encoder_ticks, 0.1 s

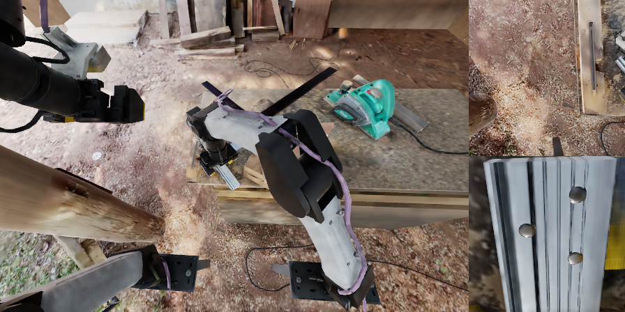R joints 45 134 107 -64 0 7, 319 86 12, 0 0 -100, 62 -79 0, 65. L joints 13 76 98 -83 7 10, 274 270 309, 48 -1 -88, 1 -100 2, 94. Camera 40 9 545, 52 5 -85, 5 -100 -3
2558,3571,3271,1323,2049,2124,65,2194,2917,3163,1101,2127,2164,94

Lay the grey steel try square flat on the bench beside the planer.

2557,3571,3271,1323,2046,2124,66,2194,2917,3163,1101,2127,2164,94
